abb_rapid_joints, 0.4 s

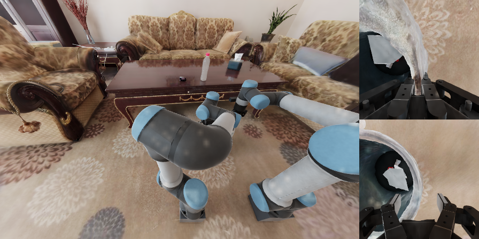R joints -177 -90 105 -105 -90 -7, 470 -92 391, 0 0 -100, 17 -99 0, 60. L joints -213 -94 118 -113 -90 -223, 431 128 333, 0 0 -100, -17 99 0, 4. Camera -164 341 970, 74 -2 -67, -1 -100 2
T_ROB_R: MoveAbsJ [-176.7,-90.0,104.8,-104.6,-90.1,-6.5], vmax, fine, tool0;
T_ROB_R: g_MoveTo 59.9;
T_ROB_L: MoveAbsJ [-213.2,-94.1,117.7,-113.4,-90.0,-223.0], vmax, fine, tool0;
T_ROB_L: g_MoveTo 4.0;

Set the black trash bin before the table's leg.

T_ROB_R: MoveAbsJ [-176.7,-87.4,111.0,-113.3,-90.1,-6.5], vmax, fine, tool0;
T_ROB_R: g_MoveTo 35.9;
T_ROB_L: g_MoveTo 0.3;
